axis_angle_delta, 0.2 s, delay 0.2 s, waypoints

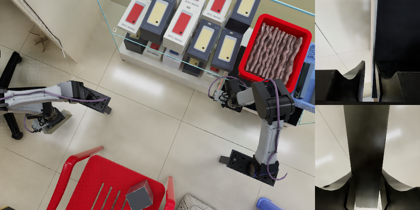R 157 -607 -308, 31 -12 -94, -38 -92 0, 34. L -288 307 -178, -21 20 -96, -98 -2 21, 18. Camera 63 -20 975, -16 -7 -99, -39 92 0

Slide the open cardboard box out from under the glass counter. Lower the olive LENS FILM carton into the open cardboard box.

right position: 0.4 -0.6 6.9; rotation: 0.56 0.81 -0.19 0.7; gripper: 0.0
left position: 4.4 0.0 0.0; rotation: -0.11 -0.99 -0.04 12.9; gripper: 0.6
